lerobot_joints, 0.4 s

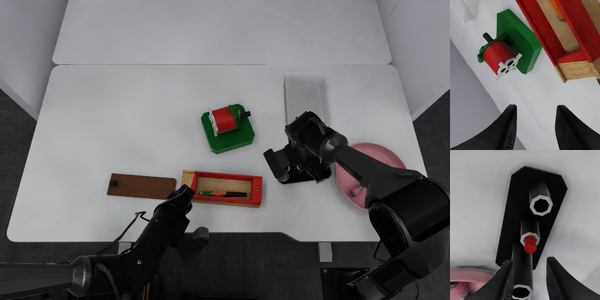R joints 28 104 -65 -19 57 -76, 313 -211 97, 9 -22 -97, 92 40 0, 26. L joints -79 74 -28 72 50 0, 193 96 179, 77 -22 -60, -39 57 -72, 30. Camera -4 -4 876, 41 0 -91, 0 -100 0
{"right_j1.pos": 27.8, "right_j2.pos": 104.3, "right_j3.pos": -64.5, "right_j4.pos": -18.7, "right_j5.pos": 56.9, "right_j6.pos": -76.2, "right_grip.pos": 26, "left_j1.pos": -78.9, "left_j2.pos": 74.5, "left_j3.pos": -27.8, "left_j4.pos": 72.1, "left_j5.pos": 49.8, "left_j6.pos": -0.3, "left_grip.pos": 31}

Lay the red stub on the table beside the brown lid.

{"right_j1.pos": 27.7, "right_j2.pos": 104.8, "right_j3.pos": -64.7, "right_j4.pos": -19.2, "right_j5.pos": 56.8, "right_j6.pos": -75.5, "right_grip.pos": 26, "left_j1.pos": -78.9, "left_j2.pos": 74.5, "left_j3.pos": -27.8, "left_j4.pos": 72.1, "left_j5.pos": 49.8, "left_j6.pos": -0.3, "left_grip.pos": 30}
